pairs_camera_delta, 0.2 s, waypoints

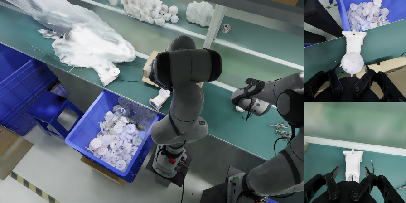R 619 -14 1221, 13 16 98, 94 28 -17, 88. L 93 -74 1259, -3 56 83, -75 -56 35, 86. Camera 1528, 0 -51 -86

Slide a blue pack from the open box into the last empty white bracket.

R: position x=+0 y=+0 z=+0 rotation rx=+0.1 ry=+0.1 rz=+0.0 | L: position x=+1 y=+0 z=-4 grip=-1
